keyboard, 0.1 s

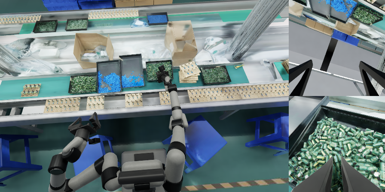R 94 1048 710, -50 41 76, 83 -1 55, 16. L -297 714 222, -7 39 92, -93 32 -21, 89. Camera 1090, -1 90 43, 100 2 0

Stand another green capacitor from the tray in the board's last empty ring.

R> r1 L> x1
